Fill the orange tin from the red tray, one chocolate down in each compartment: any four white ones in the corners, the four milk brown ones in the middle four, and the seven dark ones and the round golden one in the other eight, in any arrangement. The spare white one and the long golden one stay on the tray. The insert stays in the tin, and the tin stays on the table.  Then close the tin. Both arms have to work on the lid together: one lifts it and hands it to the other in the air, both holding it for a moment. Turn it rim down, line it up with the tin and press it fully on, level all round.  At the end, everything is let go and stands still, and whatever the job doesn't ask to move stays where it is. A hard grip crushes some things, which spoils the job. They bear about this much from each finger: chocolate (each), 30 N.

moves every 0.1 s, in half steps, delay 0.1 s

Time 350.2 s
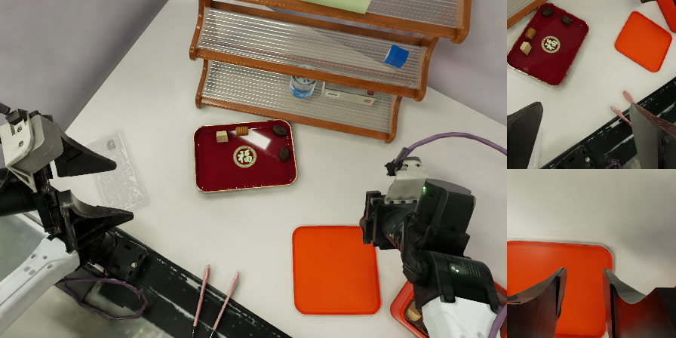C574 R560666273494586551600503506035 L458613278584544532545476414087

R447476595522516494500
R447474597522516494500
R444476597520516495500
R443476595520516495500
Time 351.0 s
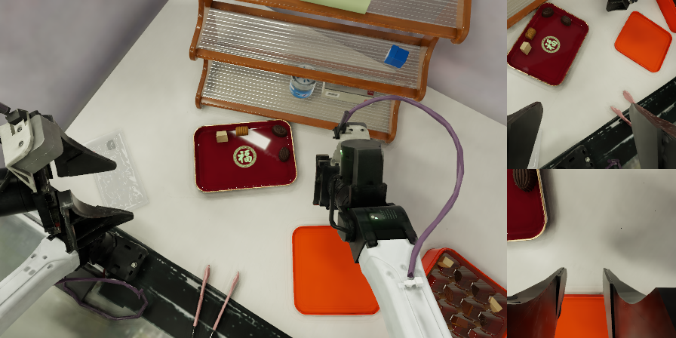C574 R540670292498583555600502501035 L458613278584544532545476414087

R439478588520514495500
R441480584520514495500
R445482582521514497500
R462480565519514496500
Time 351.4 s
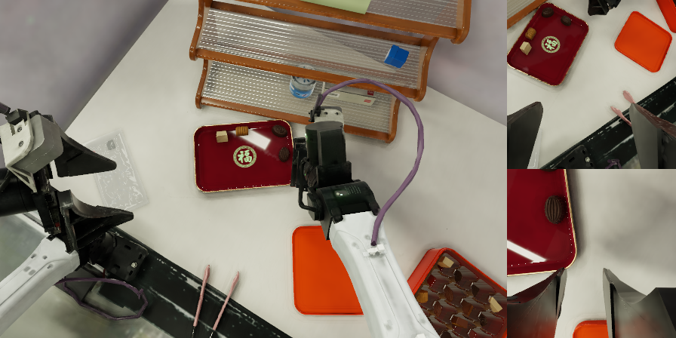C574 R530673301500582557600501498035 L458613278584544532545476414087

R468484559519512496500
R472484554517512497500
R471484557519510496500
R474482550517508497500
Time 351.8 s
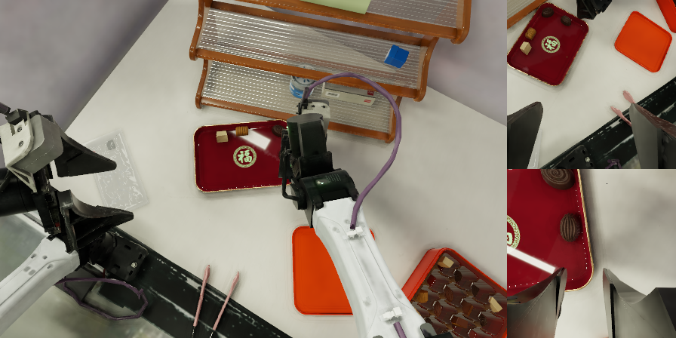C574 R526675306501581558600501496035 L458613278584544532545476414087

R476482545517508497500
R481480542517508497500
R482480544517506497500
R481480542517506497500
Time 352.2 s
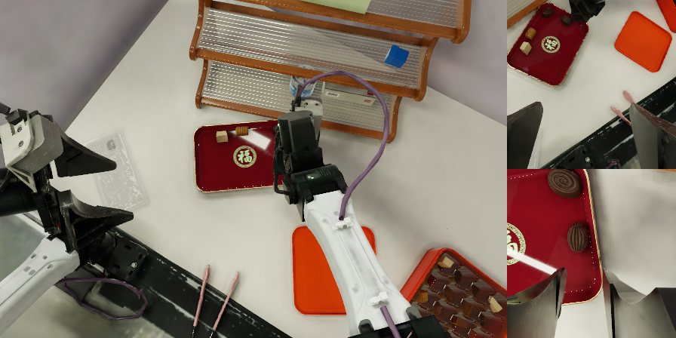C574 R523678309502581558600501495035 L458613278584544532545476414087

R480480540517506497500
R480480540517506497500
R480478540517506497500
R483474538517506497500
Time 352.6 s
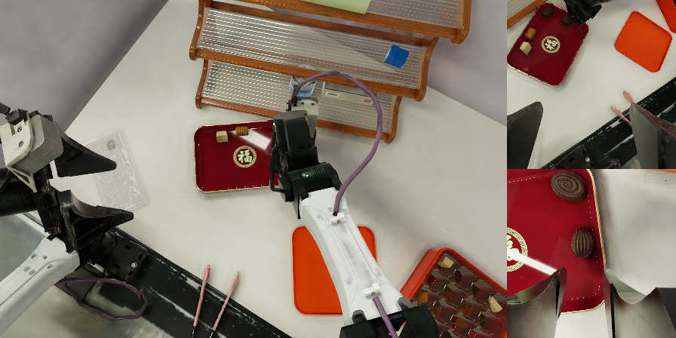C574 R522680310502581558600501495035 L458613278584544532545476414087

R487472536517506497500
R489468532516506495500
R489466532516506495500
R489468532514506496500
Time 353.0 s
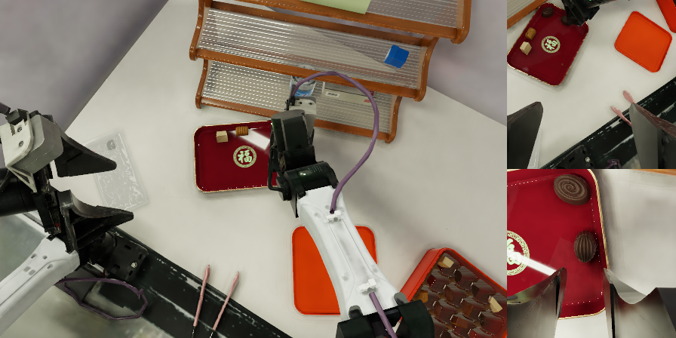C574 R521681311502581559600501495035 L458613278584544532545476414087

R490470530514506496500
R491474524512504497500
R497484514508504498500
R501492506
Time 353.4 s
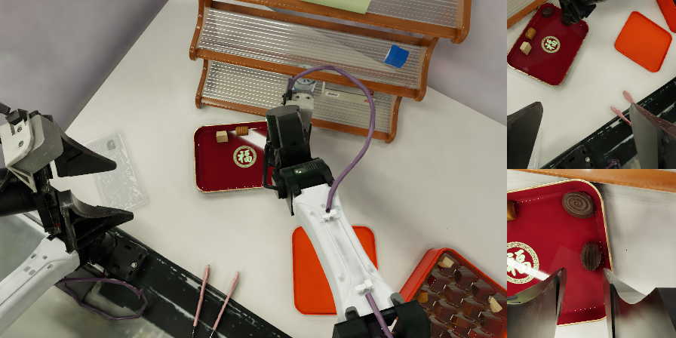C574 R520678314504578563600500493035 L458613278584544532545476414087

R503494505
R502496503
hold
hold
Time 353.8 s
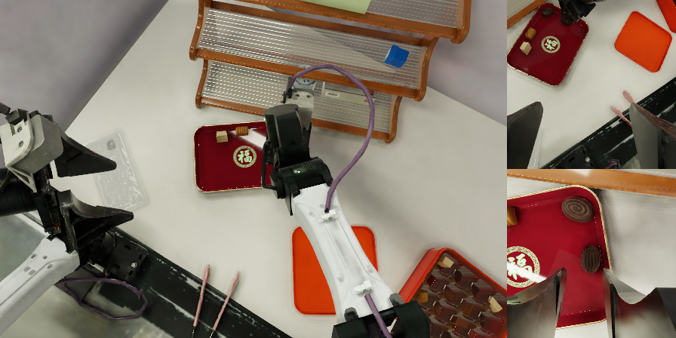C574 R520677315505577564600500492035 L458613278584544532545476414087

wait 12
R502508496497496502500
R504512495494494501500
R506516494494494501500
R505520492493494500500
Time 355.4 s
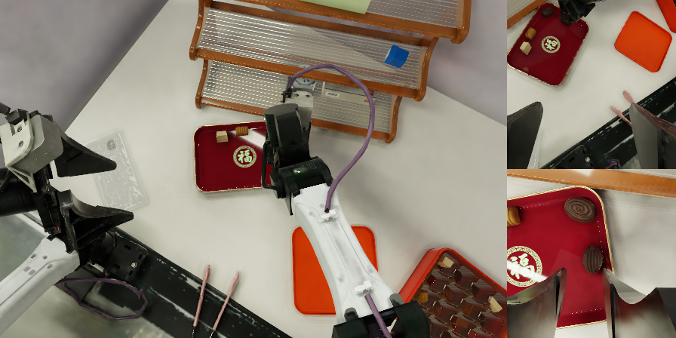C574 R519677315504577564600501493035 L458613278584544532545476414087

R510522494492494498500
R510522494492494498500
R511524496492496498500
R510522497495496499500
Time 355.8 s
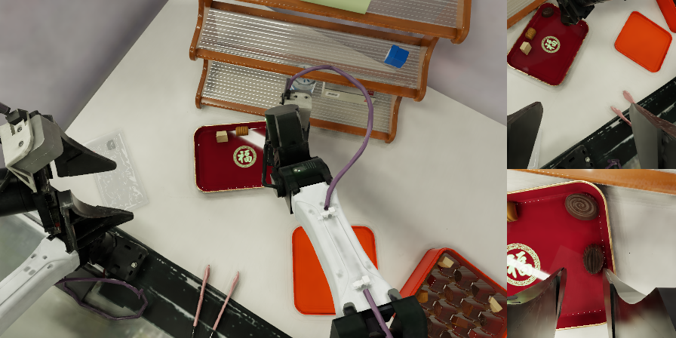C574 R519680314503578562600501495035 L458613278584544532545476414087

R509516499
R507516500
R508520502
R507520503
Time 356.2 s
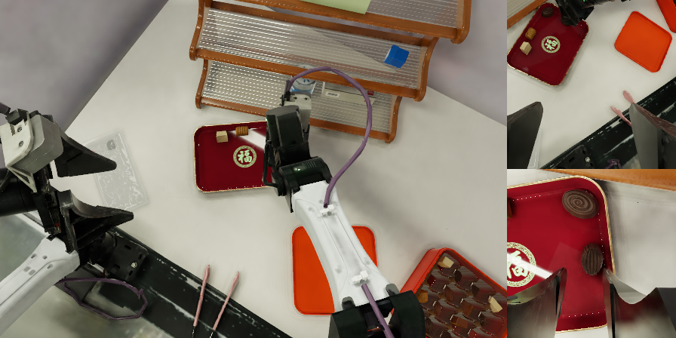C574 R519682314502579561600501495035 L458613278584544532545476414087

R507522503
R507524503
R507520503
R508524502
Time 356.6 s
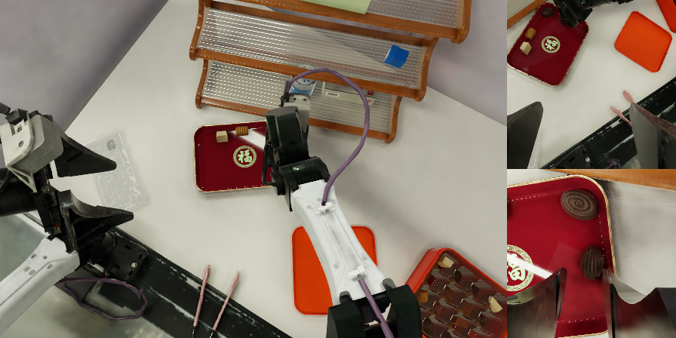C574 R519684315502580561600501496035 L458613278584544532545476414087

R508526502
R509528499
R509530499
R510526497
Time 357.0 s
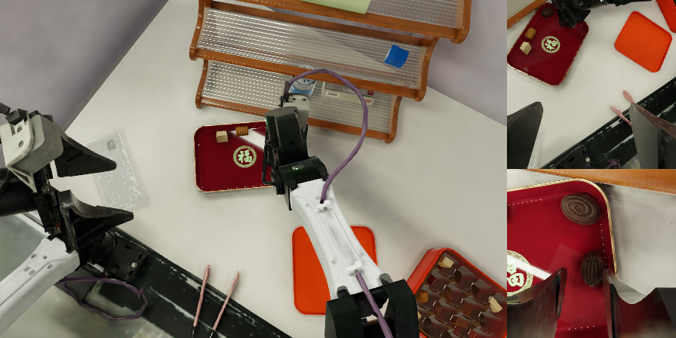C574 R519685316502579561600501496035 L458613278584544532545476414087

R510524494
R509520492
R509516492
R508518490
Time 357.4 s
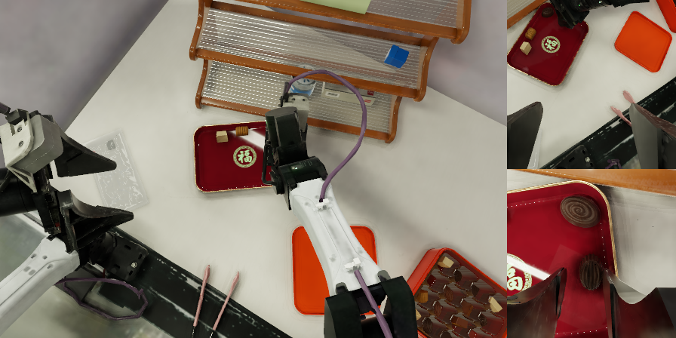C574 R519686317502579562600501496035 L458613278584544532545476414087

R508518490
R507516491
R504508495
hold
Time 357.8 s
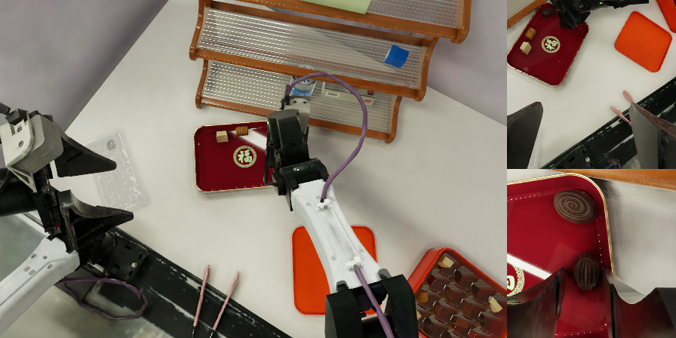C574 R520688316502580561600500496035 L458613278584544532545476414087

hold
hold
hold
hold
R502500499499500498484
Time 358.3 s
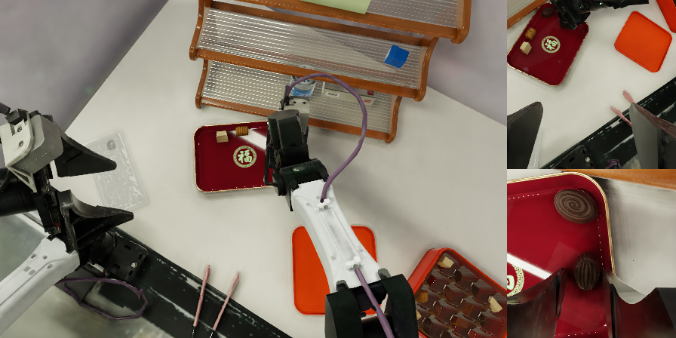C574 R520688316502580561600500497035 L458613278584544532545476414087

R502500499499500498484
R502500499500500500488
R499500498500500500495
R499500498500500500495
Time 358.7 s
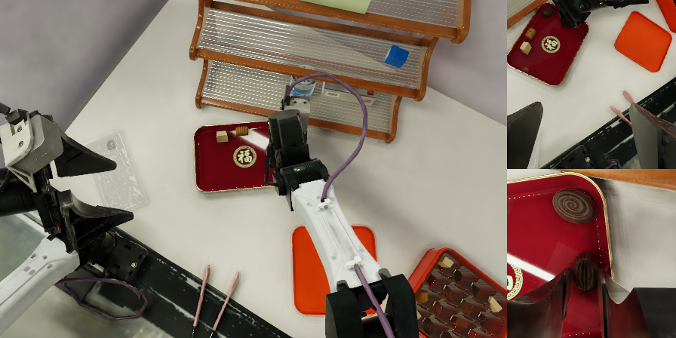C574 R520688316502579561600500497024 L458613278584544532545476414087

R499500498500500500495
R499500498500500500505
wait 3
R496490498
R495480496
R495468496
R496458498
R498436497
R498416497
R502390499
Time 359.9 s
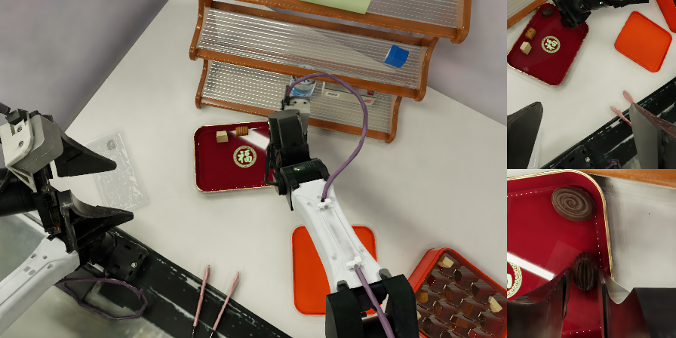C574 R521688315502581559600500497024 L458613278584544532545476414087

R505364504
R514356501508502502500
R524358493509500504500
R534378479507500503500
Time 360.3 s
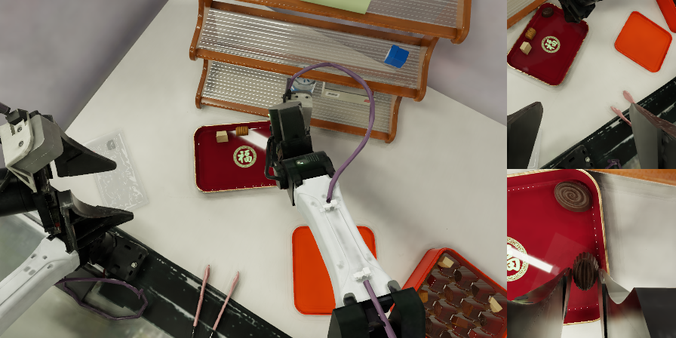C574 R521680313503583556600499497024 L458613278584544532545476414087

R544396471
R547414465502498503500
R545430454499496503500
R549448442494492501500
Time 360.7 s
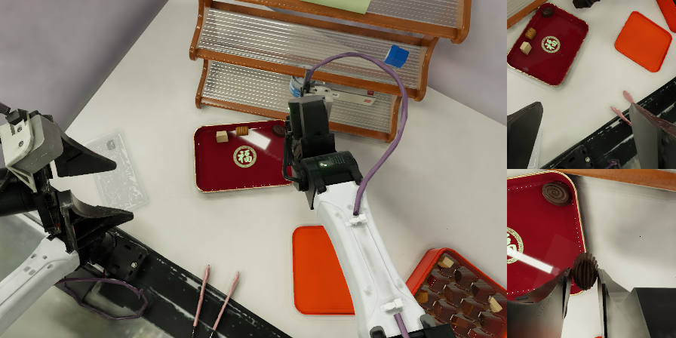C574 R528669310504582556600499495024 L458613278584544532545476414087

R555460436492492502500
R559466434489492502500
R560468433490492503500
R559468434490490503500
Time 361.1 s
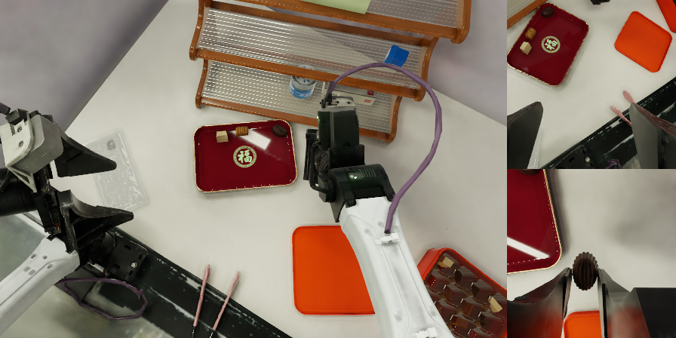C574 R538668301503586551600498496024 L458613278584544532545476414087

R556470434490488503500
R556470434490488503500
R554472435490488503500
R555474432489488502500
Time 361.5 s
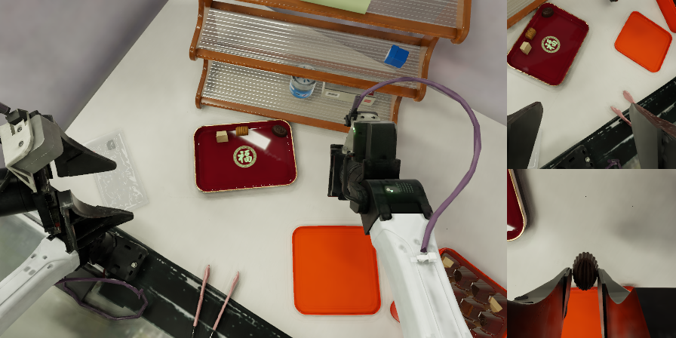C574 R549668291502590544600498498024 L458613278584544532545476414087

R555474432489488502500
R555474432489488502500
R554474430489490502500
R555474429489490502500
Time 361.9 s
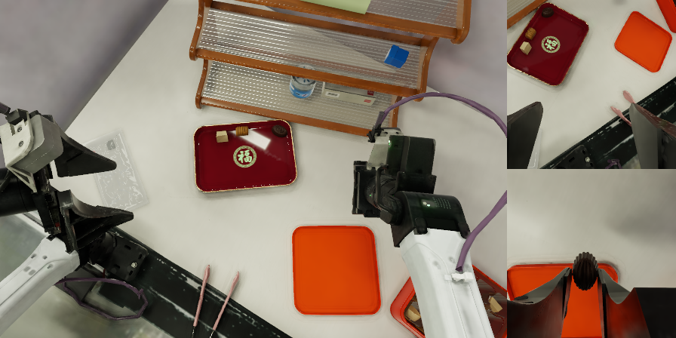C574 R560668282502593537600498500024 L458613278584544532545476414087

R553474429488488503500
R553474429488488503500
R553476429488488503500
R552476427488488503500
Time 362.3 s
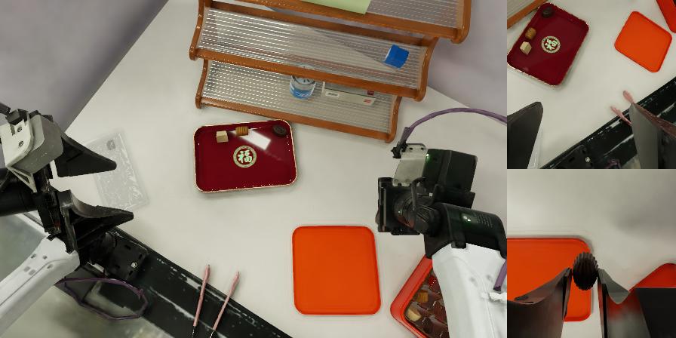C574 R571668273502595531600497502024 L458613278584544532545476414087

R551476425488488503500
R552476427489488504500
R549476426489488504500
R549476426489488504500
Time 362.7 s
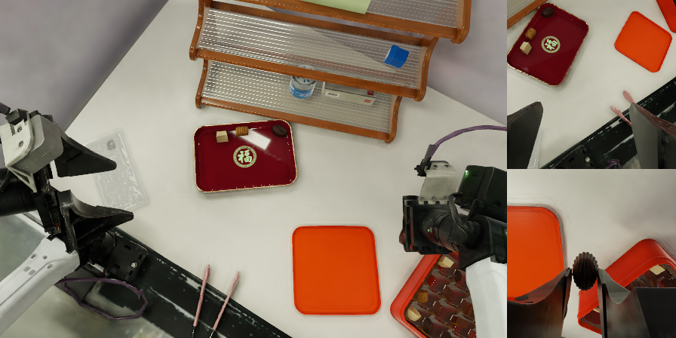C574 R582668263502597524600497503024 L458613278584544532545476414087

R546476428488488503500
R526476447492488502500
R522474454495488503500
R520474460495490503500
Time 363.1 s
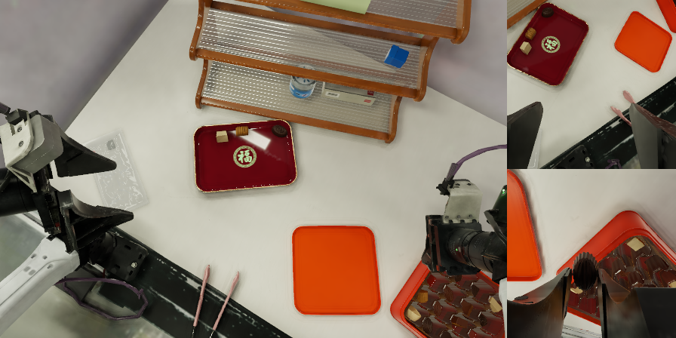C574 R591668253501599517600498506024 L458613278584544532545476414087

R523474461495492503500
R517474466497494502500
R515478475498494501500
R509480483501494502500
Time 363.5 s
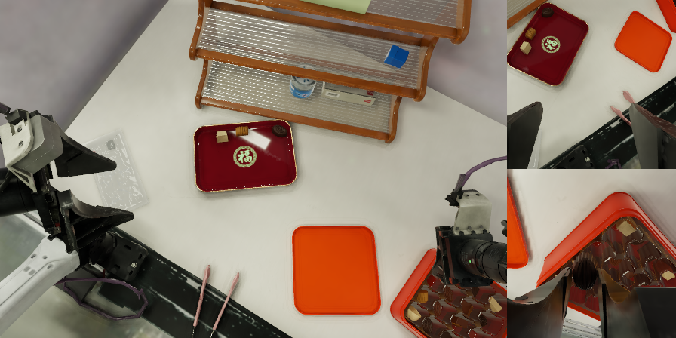C574 R595668248500599514600499508024 L458613278584544532545476414087

R509484483
R509486483
R506490482
R502492485499496503500
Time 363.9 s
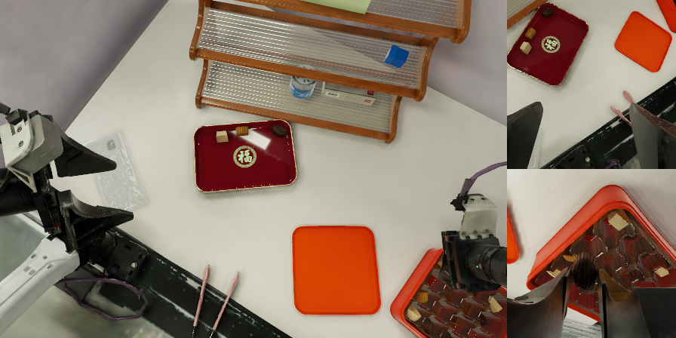C574 R597668247500599514600498509024 L458613278584544532545476414087

R501494486
R499490491
R498490492
R494490494
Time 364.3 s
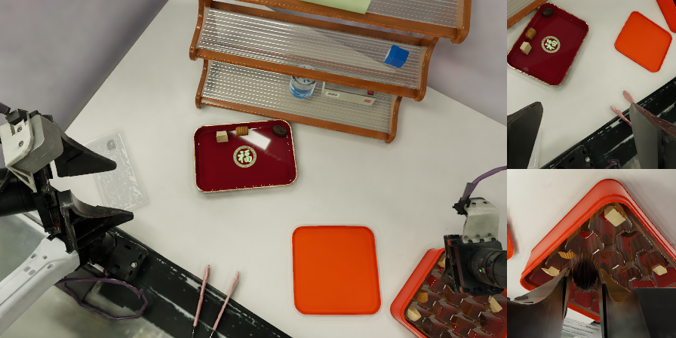C574 R599669245500599513599499510024 L458613278584544532545476414087

R492490495
R492490495
R493490497
R493490497
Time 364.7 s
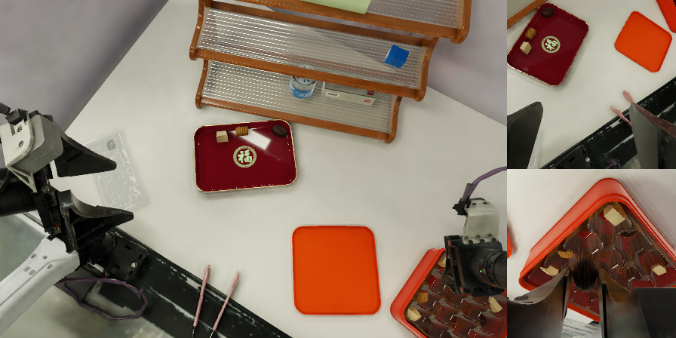C574 R599669245500599513599499511024 L458613278584544532545476414087

R493490497
R495490499
R496492500
R498496501
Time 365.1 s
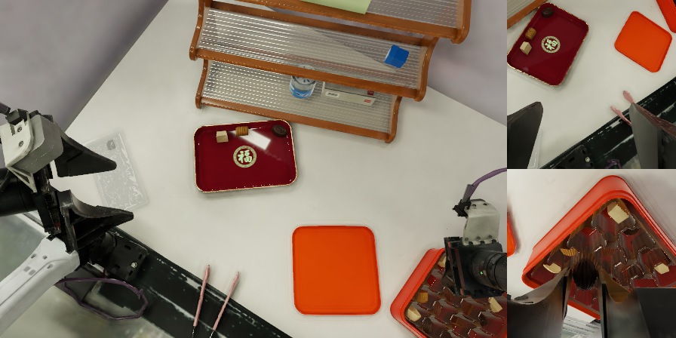C574 R598668244499599513599500511024 L458613278584544532545476414087

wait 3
R501506502
R502512503
R502514503
R502520503
R501526502
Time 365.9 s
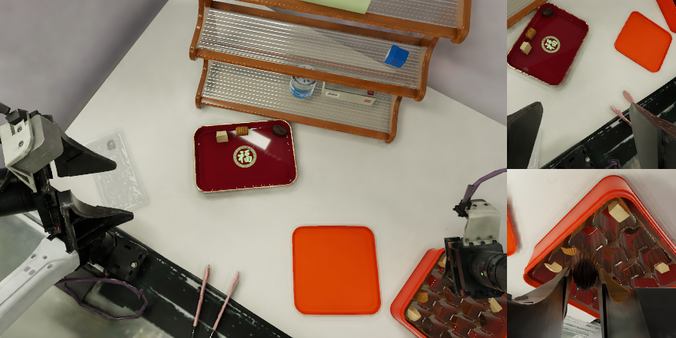C574 R598667244499599513599500511024 L458613278584544532545476414087

R502526503
R502526503
R504526507
R503526505
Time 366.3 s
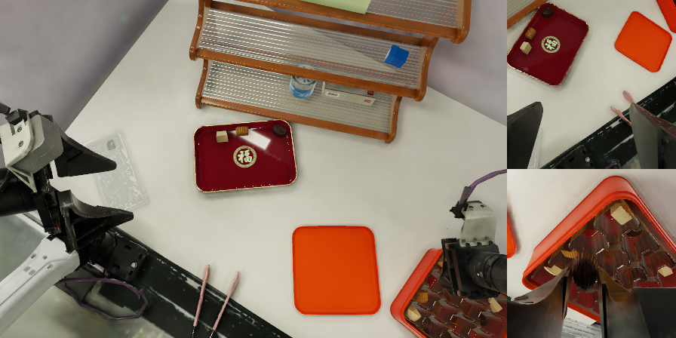C574 R597670244499599513599500511024 L458613278584544532545476414087

R503528505
R503530505
R503528505
R503530505
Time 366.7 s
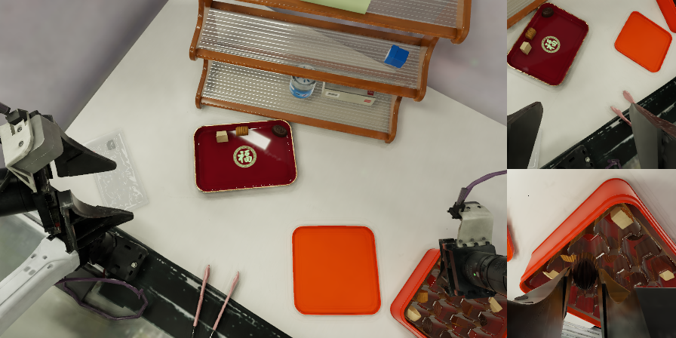C574 R597672244499599514599500511024 L458613278584544532545476414087

R503532505
R503532505
R502534503
R503536505
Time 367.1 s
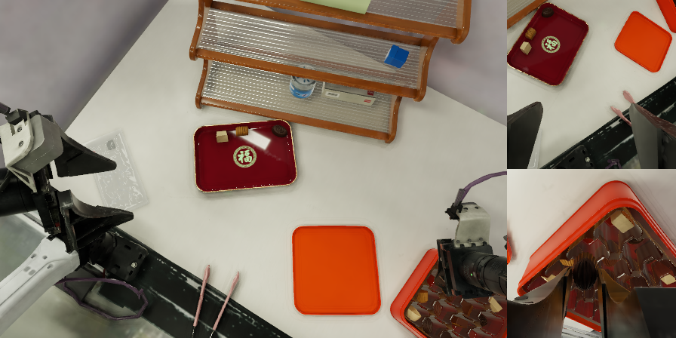C574 R597673244499599514599499511024 L458613278584544532545476414087

R502536503
R502532503
R502528503
R501526502
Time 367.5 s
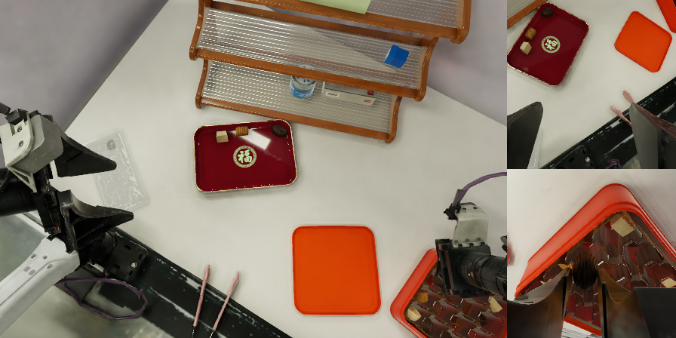C574 R598675244500599515599498511024 L458613278584544532545476414087

R501526502
R500526500
R500522500
R500514500498502501514
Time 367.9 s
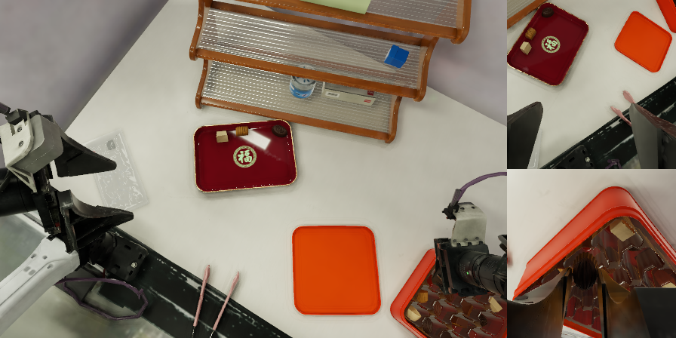C574 R598677244499599514599499511024 L458613278584544532545476414087

R501504502500502500505
hold
R500498500500500500494
hold
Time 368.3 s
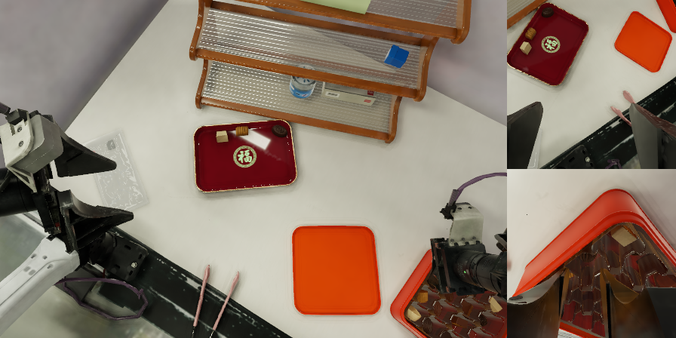C574 R598678245499599514599500511029 L458613278584544532545476414087

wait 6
R499488498
R499478498
R500466500
R502454503
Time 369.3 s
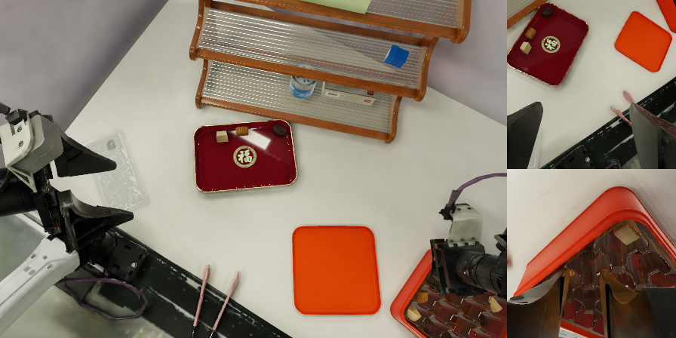C574 R597678244498599512599501511029 L458613278584544532545476414087

R502434511
R498422513505500497500
R484422524507496496500
R470428532510494497500
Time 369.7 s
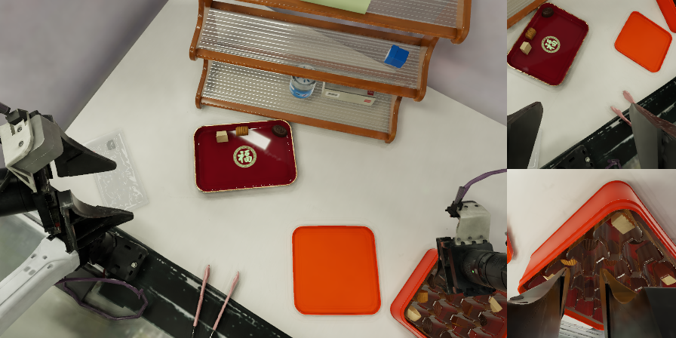C574 R598672244497599512599501511029 L458613278584544532545476414087

R456436543510490497500
R447440551512488497500
R445446556515486498500
R445452559518486499500
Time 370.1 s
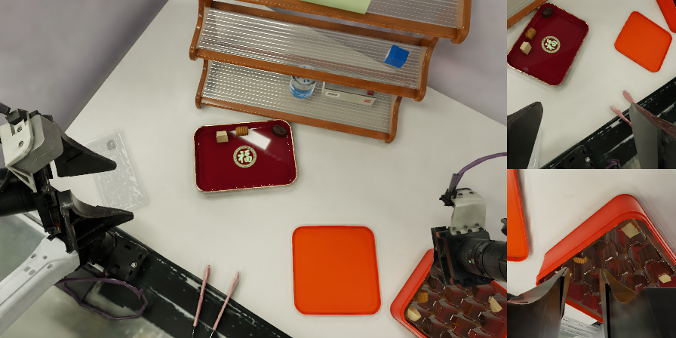C574 R592666250497599513599501516029 L458613278584544532545476414087

R440458567522482501500
R435462574526478501500
R433466582529476501507
R433470590532474502507
